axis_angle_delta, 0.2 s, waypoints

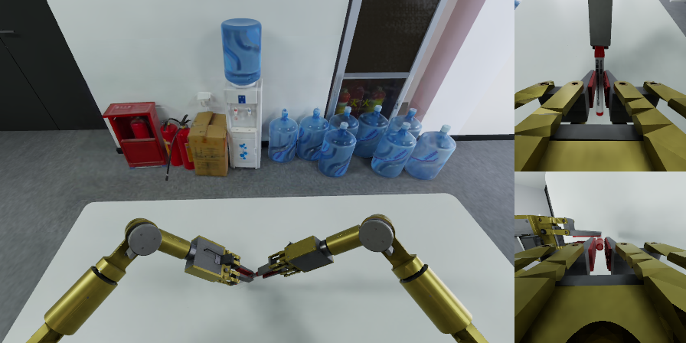R 389 -25 115, 0 75 -66, 0 -66 -75, 13. L 390 26 86, 0 -73 -69, -100 0 0, 11. Base. Camera 60 1 827, 73 -1 -68, 0 -100 0

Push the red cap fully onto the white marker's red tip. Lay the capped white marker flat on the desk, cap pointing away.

right position: 0.0 -0.1 0.1; rotation: 0.21 -0.89 0.40 0.1; gripper: 0.0
left position: 0.1 -0.2 0.5; rotation: -0.82 -0.57 -0.04 0.6; gripper: 0.4
base: 0.0 0.0 0.0
